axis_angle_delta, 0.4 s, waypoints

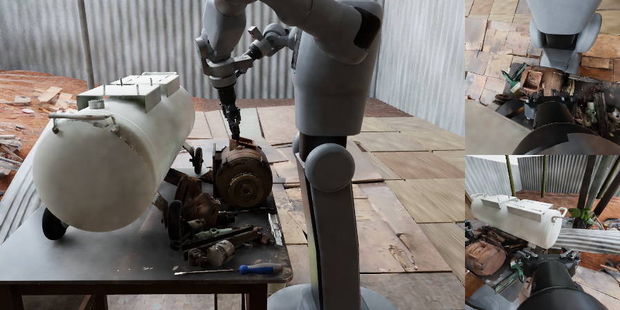R 304 -462 343, 76 30 -58, 37 -93 1, 102. L 268 1 230, -20 -23 -95, -25 95 -18, 24. Camera 327 1257 572, -4 -95 -30, -100 4 0

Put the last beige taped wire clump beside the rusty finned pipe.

left position: -0.1 -1.0 -0.1; rotation: -0.59 0.31 0.75 0.2; gripper: 2.5
